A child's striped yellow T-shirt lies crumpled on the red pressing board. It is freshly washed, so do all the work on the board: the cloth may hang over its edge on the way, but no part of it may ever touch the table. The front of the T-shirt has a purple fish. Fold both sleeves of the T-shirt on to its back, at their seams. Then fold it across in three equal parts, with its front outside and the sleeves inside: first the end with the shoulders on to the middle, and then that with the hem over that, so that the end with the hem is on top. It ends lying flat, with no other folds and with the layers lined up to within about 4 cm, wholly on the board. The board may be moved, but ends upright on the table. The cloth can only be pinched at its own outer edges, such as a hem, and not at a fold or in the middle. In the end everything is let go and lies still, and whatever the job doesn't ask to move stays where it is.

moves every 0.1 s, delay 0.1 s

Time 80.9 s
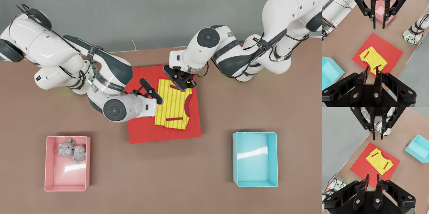C584 R485762282521596519566500425026e372709337 L518761304480596480434502575025e639712370

R548560485500488500500 L504513501501496500500
R552564484501486500500 L510529502501490500500
R554565485501486500500 L516543503501485500500
R555563485501486500500 L523556505501481500500
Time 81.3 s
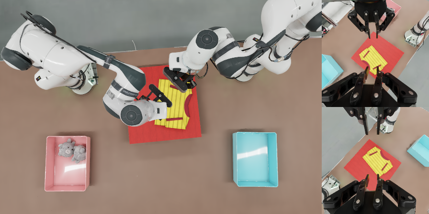C584 R494778278518596519573500431027e378709329 L519766304481596480430501571026e639712370

R556560485501486499500 L529563506500478500500
R557558486501486499500 L534565505499476501500
R558558485502486499500 L537564504499475501500
R558558486502486499500 L538563503499475502500
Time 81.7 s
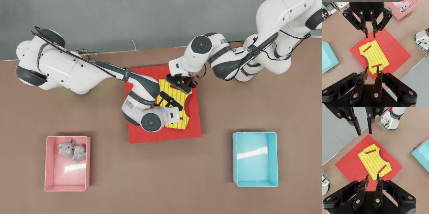C584 R506796274514597520580501440027e389712315 L523786307487597479416500555026e639713373

R559559486502486498500 L538562502499474502500
R560560486502486498500 L537562502500474502500
R560560487502486498500 L536562502500474502500
R560561487502487498500 L534562501500474502500
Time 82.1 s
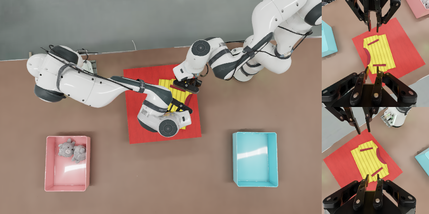C584 R518813270510597520587502450027e401719301 L532807309493597477406501533026e640714377

R560561486502487498500 L533562500500473503500
R557559486502488498500 L532558499501474503500
R554556486502489498500 L529555498501476502500
R545546489502491498500 L523543497501481502500
